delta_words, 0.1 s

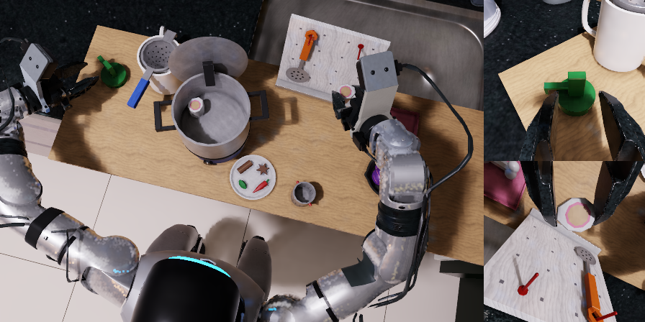R 178 668 293, -21 58 78, -96 1 -27, 32. L -305 759 375, 70 35 62, 67 -1 -74, 36. Camera 848, 0 97 25, 100 0 0

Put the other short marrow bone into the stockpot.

R left 71 up 13 near 7 tipnear 3 ccw 17 close 32 L right 0 open 1
